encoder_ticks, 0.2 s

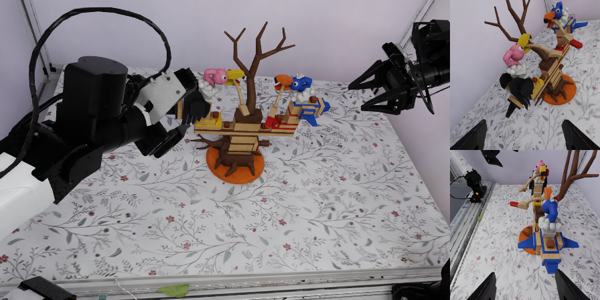R joints 10 110 112 -81 -61 -76, 356 -200 299, -1 88 -47, 100 1 -1, 64. L joints -29 59 53 -18 10 29, 291 202 296, 70 -60 -39, -71 -59 -39, 80. Camera -122 206 699, 62 -18 -77, -10 -98 15
2167,3295,3323,1127,1357,1187,64,1717,2722,2646,1846,2166,2377,80

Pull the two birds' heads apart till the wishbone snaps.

done
